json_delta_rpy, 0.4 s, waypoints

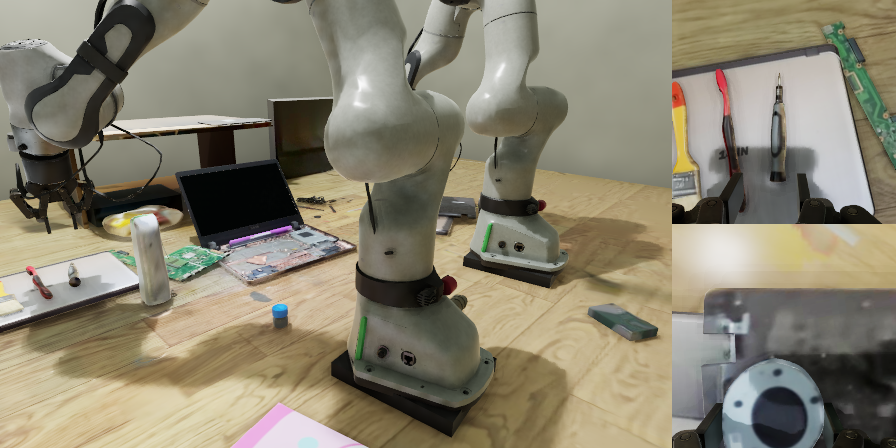R 396 -454 29, 1 0 -100, 38 -92 0, 71. L 662 468 157, 29 -10 -95, -31 -95 0, 42. Camera -290 772 437, 58 -74 -32, -79 -62 0

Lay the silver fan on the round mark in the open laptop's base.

{"right": {"position": {"x": -0.4, "y": -0.4, "z": 0.8}, "rotation": {"roll": 0.0, "pitch": 0.1, "yaw": 0.0}, "grip": 0.34}, "left": {"position": {"x": 0.3, "y": 0.8, "z": -0.3}, "rotation": {"roll": -0.2, "pitch": -0.5, "yaw": -0.4}}}
